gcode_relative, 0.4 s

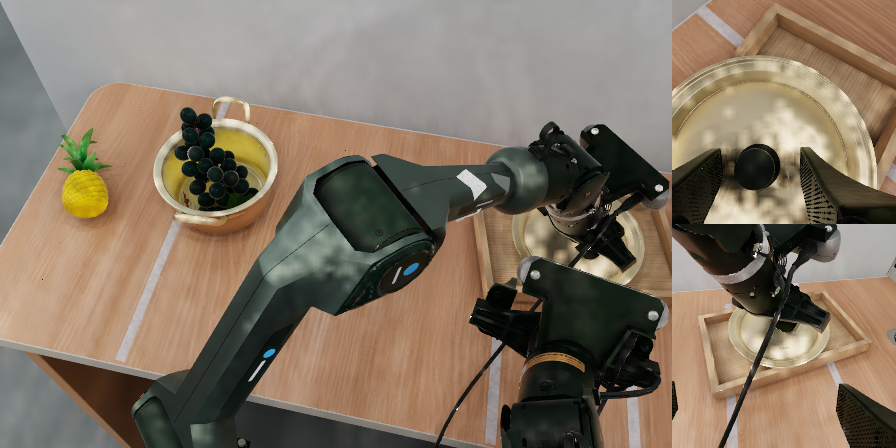R 207 -187 148, 82 -15 -56, -18 -98 0, 99. L 380 -234 56, 35 -36 -86, -71 -70 0, 49. Camera -130 -28 736, 54 13 -83, 22 -97 0

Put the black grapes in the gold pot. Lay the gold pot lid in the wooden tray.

T1 G91 G1 X0.0 Y0.0 Z0.0 A0.0 B0.0 C0.0 S98.8
T2 G91 G1 X-15.0 Y15.6 Z44.3 A0.2 B0.3 C0.0 S58.3
